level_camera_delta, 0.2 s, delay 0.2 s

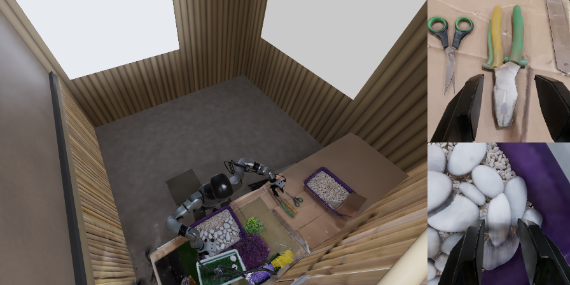R -36 1396 195, 39 91 -12, -13 -7 -99, 27. L 475 1360 554, 48 60 -65, -80 -2 -60, 46. Camera 1433, 0 80 60, 100 0 0

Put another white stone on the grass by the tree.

R500503501501501500483 L500500500500500500499
